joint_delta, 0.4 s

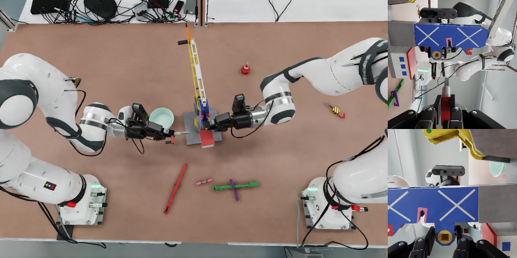R joints -3 27 42 -144 110 111 -80, 242 -18 192, -21 98 0, -2 0 -100, 35. L joints -20 11 -8 -163 -107 88 81, 200 124 213, -16 -98 10, 6 9 99, 16. Camera -124 9 1060, 38 3 -93, 2 -100 -3

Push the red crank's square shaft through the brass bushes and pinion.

R500500500500500500500465 L482555480534415523543484
